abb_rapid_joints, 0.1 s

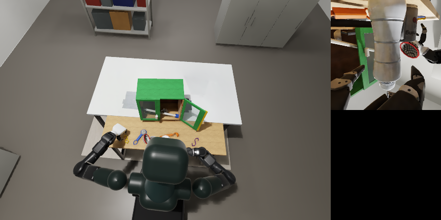R joints -19 -41 40 -20 -143 4 -48, 294 -38 120, 59 80 -1, -80 59 1, 81, tips 23 47 203, 20 144 199, 3 69 135, -20 76 137, -43 84 138. L joints -12 55 -15 -24 39 5 -49, 352 318 33, -5 -16 -99, 96 -29 0, 46, tips 5 79 186, 9 146 182, 20 97 133, 42 104 129, 65 111 125. Camera -82 -16 1277, 49 2 -87, 9 -100 2
T_ROB_R: MoveAbsJ [-18.6,-41.3,39.7,-20.4,-143.4,3.9,-48.3], vmax, fine, tool0;
T_ROB_R: g_MoveTo 80.9;
T_ROB_R: Set_thumb [22.7,46.8,203.0];
T_ROB_R: Set_index [19.7,144.4,198.9];
T_ROB_R: Set_middle [3.4,68.7,134.7];
T_ROB_R: Set_ring [-20.2,76.4,136.8];
T_ROB_R: Set_little [-43.1,84.4,138.0];
T_ROB_L: MoveAbsJ [-12.2,55.3,-14.6,-24.2,39.4,4.8,-49.3], vmax, fine, tool0;
T_ROB_L: g_MoveTo 46.3;
T_ROB_L: Set_thumb [4.8,79.0,186.0];
T_ROB_L: Set_index [9.4,146.2,181.5];
T_ROB_L: Set_middle [19.6,96.9,132.6];
T_ROB_L: Set_ring [41.9,103.8,129.0];
T_ROB_L: Set_little [64.6,110.8,125.3];

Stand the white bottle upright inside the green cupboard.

T_ROB_R: MoveAbsJ [-19.2,-41.1,39.9,-20.4,-143.6,3.8,-48.2], vmax, fine, tool0;
T_ROB_R: g_MoveTo 86.9;
T_ROB_R: Set_thumb [22.6,47.6,203.1];
T_ROB_R: Set_index [19.6,143.6,199.3];
T_ROB_L: g_MoveTo 43.2;
T_ROB_L: Set_thumb [4.7,78.2,186.1];
T_ROB_L: Set_index [9.3,147.0,181.5];
